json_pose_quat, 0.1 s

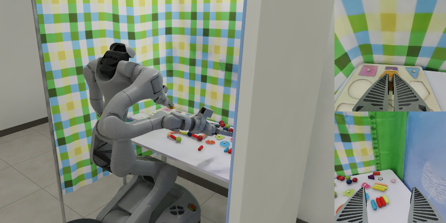R 326 -421 176, 88 -32 -35, -35 -94 -2, 119. L 656 218 84, 83 11 -54, 13 -99 0, 11. Camera -1012 -1138 825, 72 60 -34, 64 -77 0
{"right": {"position": [0.326, -0.421, 0.176], "rotation": [0.093, 0.808, -0.150, 0.563], "gripper": 0.119}, "left": {"position": [0.656, 0.218, 0.084], "rotation": [0.031, -0.877, -0.056, -0.476], "gripper": 0.011}}

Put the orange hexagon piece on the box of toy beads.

{"left": {"position": [0.657, 0.218, 0.086], "rotation": [0.030, -0.876, -0.057, -0.477], "gripper": 0.007}}
